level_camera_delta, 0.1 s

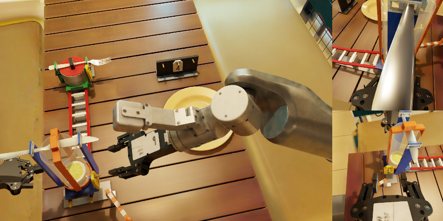R -95 535 196, -83 55 -11, -12 0 99, 41. L -292 639 212, 84 40 38, 45 -9 -89, 0. Camera 809, 0 87 50, 100 0 0

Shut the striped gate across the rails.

R504534488500504491501 L485492493504492503500
